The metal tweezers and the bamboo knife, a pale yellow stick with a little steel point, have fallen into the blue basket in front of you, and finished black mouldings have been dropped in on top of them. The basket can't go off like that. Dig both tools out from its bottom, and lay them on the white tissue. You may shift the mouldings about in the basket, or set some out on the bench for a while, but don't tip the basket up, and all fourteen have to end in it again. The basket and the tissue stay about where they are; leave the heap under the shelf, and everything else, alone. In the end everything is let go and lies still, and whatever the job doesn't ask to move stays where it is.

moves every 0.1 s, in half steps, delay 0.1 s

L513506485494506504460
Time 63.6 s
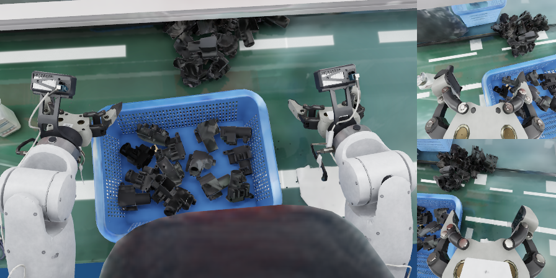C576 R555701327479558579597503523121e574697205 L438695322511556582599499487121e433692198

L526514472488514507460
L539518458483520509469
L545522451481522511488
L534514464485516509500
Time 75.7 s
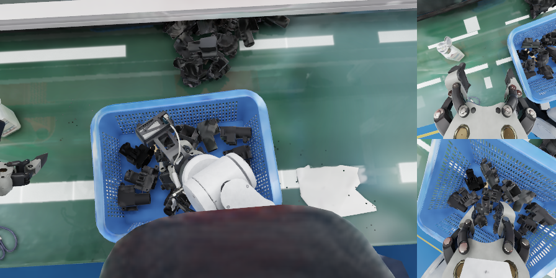C576 R478719295459584534578513561046e555696222 L407698296517575564597499476082e374599200

R490518499498504498500
R492516495
R492514497498502498500
R494514498
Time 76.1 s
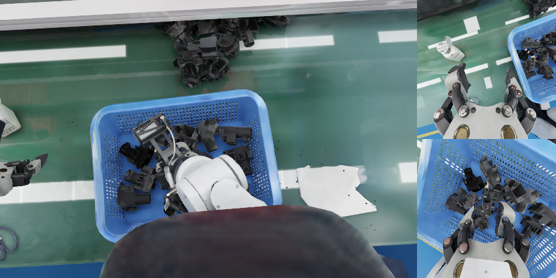C576 R477723295461585534580512559046e553696222 L407698296517575564597499476082e374599200

R492514499498502498500
R494514500498504498500e499498508
R494506500e503498508
hold
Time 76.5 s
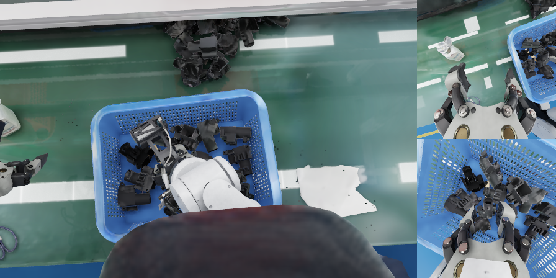C576 R475725295463586534581512557046e552696222 L407698296517575564597499476082e374598200

hold
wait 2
R500508500502504494495
R500516500505508488495
R494528498505508486500
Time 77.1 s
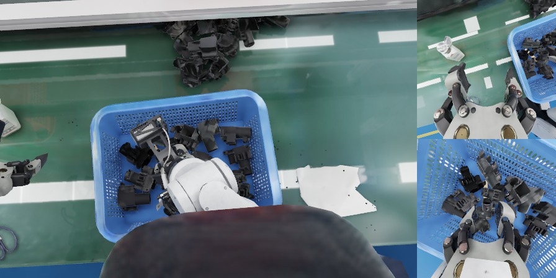C576 R476727296467587536583508555043e552696223 L407698296517575564597500476082e374598200

R492536497505508486500
R494540498505504492500
R496538498
R500526496498500498460
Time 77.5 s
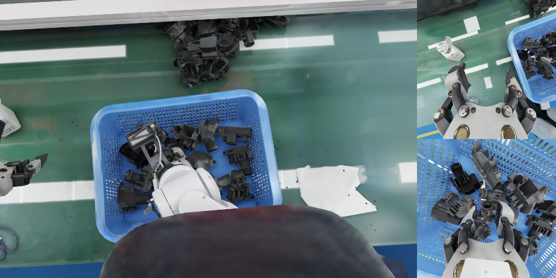C576 R475733296474587541585500552041e550695222 L407698296517575564597500476082e374598200

R502512496498500498460
R500502498500500500472
R500502498500500500472
R500502498500500500472
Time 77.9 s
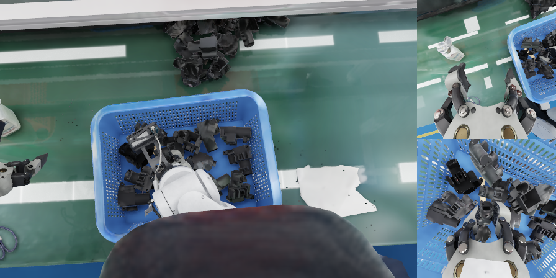C576 R475735296475588541585500552028e550696222 L407698296517575564597500476082e374598200

R500488496
R500474496
R502450500500494506490
R502434506499490512490
